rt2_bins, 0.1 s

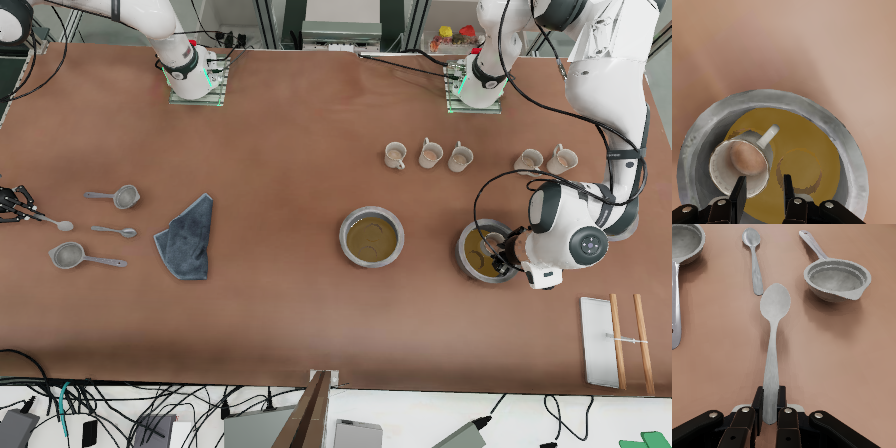R 536 -927 34, 22 60 -76, 95 -31 3, 15. L 636 476 117, -20 3 -98, 84 -51 -19, 35. Camera 881 24 1037, -32 -1 -95, -3 100 0

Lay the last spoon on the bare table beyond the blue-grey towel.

0 128 128 128 128 128 128 253 128 128 128 128 128 128 156
